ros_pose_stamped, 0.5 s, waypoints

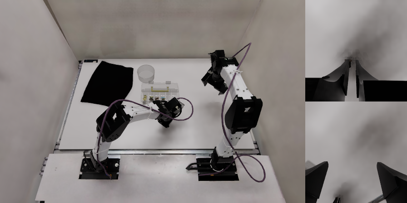R 388 -316 166, 29 -29 -91, -70 -71 1, 86. L 234 -46 20, 29 -24 -93, -65 -76 -1, 11. Camera -183 23 954, 52 1 -85, 0 -100 -1
right_pose: {position: {x: 0.3877, y: -0.3160, z: 0.1657}, orientation: {x: 0.906, y: -0.369, z: 0.193, w: 0.083}}
right_gripper: {position: 0.0860}
left_pose: {position: {x: 0.2341, y: -0.0460, z: 0.0201}, orientation: {x: 0.920, y: -0.343, z: 0.179, w: 0.063}}
left_gripper: {position: 0.0115}

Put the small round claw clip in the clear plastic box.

right_pose: {position: {x: 0.3876, y: -0.3159, z: 0.1659}, orientation: {x: 0.906, y: -0.368, z: 0.193, w: 0.083}}
right_gripper: {position: 0.0857}
left_pose: {position: {x: 0.2586, y: -0.0465, z: 0.1227}, orientation: {x: 0.844, y: -0.486, z: 0.219, w: 0.054}}
left_gripper: {position: 0.0047}
